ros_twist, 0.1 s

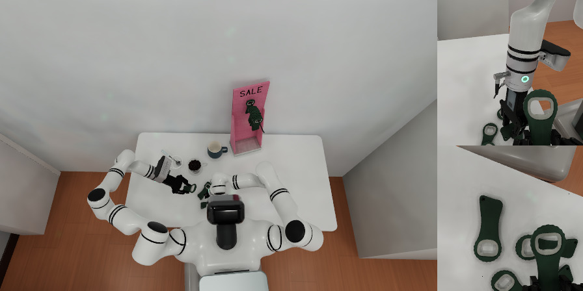R 280 63 71, 16 14 -98, -31 95 8, 33. L 272 173 233, -19 -72 -67, -97 25 -1, 29. Camera -107 21 1411, 46 0 -89, -3 -100 -1

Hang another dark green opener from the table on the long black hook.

right_twist: {linear: {x: 0.033, y: -0.022, z: 0.141}, angular: {x: 1.26, y: -0.07, z: -1.22}}
right_gripper: {position: 0.000}
left_twist: {linear: {x: 0.000, y: 0.000, z: 0.000}, angular: {x: 0.00, y: 0.00, z: 0.00}}
left_gripper: {position: 0.000}
